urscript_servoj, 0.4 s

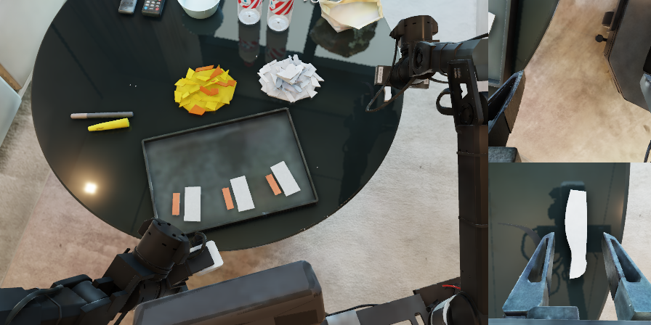R joints -13 144 -99 13 -2 7, 499 -460 23, 35 -14 -92, -36 -93 1, 40. L joints -49 102 -29 -8 -2 29, 174 91 102, 7 -34 -94, -98 -20 0, 99. Camera 103 6 819, 34 -9 -94, -25 -97 0
servoj([-0.2322, 2.5138, -1.7207, 0.2191, -0.0363, 0.1308]) # right
rq_move(152) # right
servoj([-0.8478, 1.7888, -0.5109, -0.1420, -0.0399, 0.4996]) # left
rq_move(2) # left

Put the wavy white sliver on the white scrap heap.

servoj([-0.2344, 2.5570, -1.7595, 0.2101, -0.0293, 0.1319]) # right
rq_move(255) # right
rq_move(1) # left
